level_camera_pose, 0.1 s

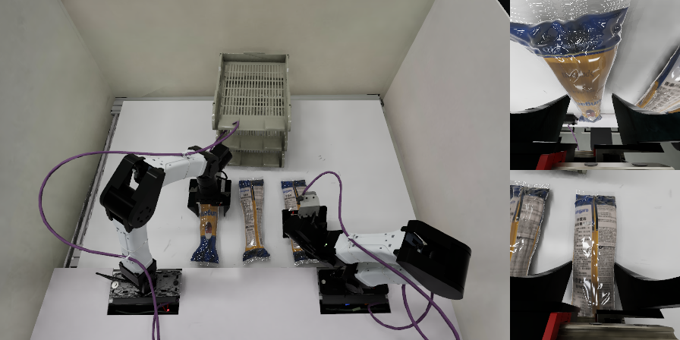R 149 925 358, -8 56 83, 100 0 10, 85. L -146 925 388, -1 100 -7, 100 1 1, 85. Camera 944, 0 86 51, 100 0 0
R537731340492556583600500510085 L463731347499600493600501501085

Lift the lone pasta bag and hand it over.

R537732339492556582599499511085 L462732345499600491600501500085
